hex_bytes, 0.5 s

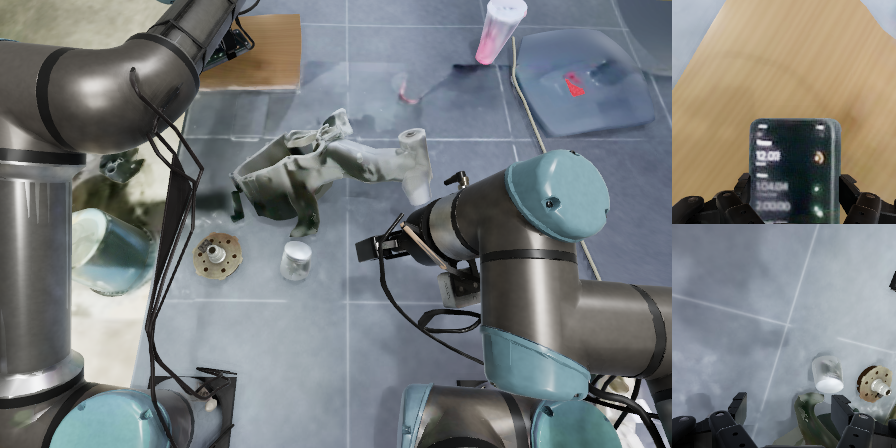R 72 550 187, -35 92 16, -92 -30 -26, 76. L -292 700 785, 0 100 0, 55 0 -83, 78. Camera 748, -1 92 39, 100 1 0

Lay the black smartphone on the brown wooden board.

80080080080080080021A7F97FD83F800800800921
